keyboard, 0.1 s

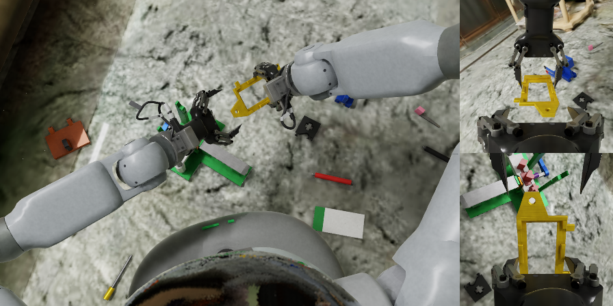R 82 979 408, -28 93 26, -48 -37 80, 76. L 3 937 345, 57 55 60, 49 36 -80, 93. Camera 1261, 0 97 24, 100 0 0

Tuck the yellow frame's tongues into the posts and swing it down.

R> x41 L> d4 f4 w4
